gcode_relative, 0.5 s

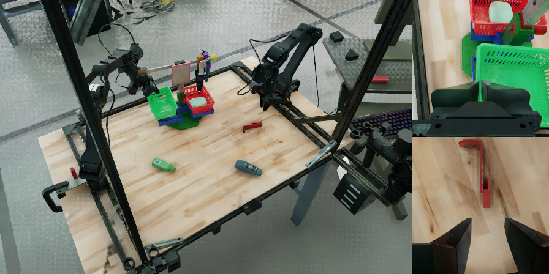R -56 -301 101, -17 24 -96, 91 -35 -24, 30. L 267 62 125, -24 -53 -81, -96 22 15, 2. Camera -791 462 1036, 57 -36 -74, -53 -85 0

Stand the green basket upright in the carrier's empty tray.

T1 G91 G1 X0.0 Y0.0 Z0.0 A0.0 B0.0 C0.0 S30.7
T2 G91 G1 X-0.7 Y-9.1 Z-4.2 A0.2 B1.1 C1.6 S0.0
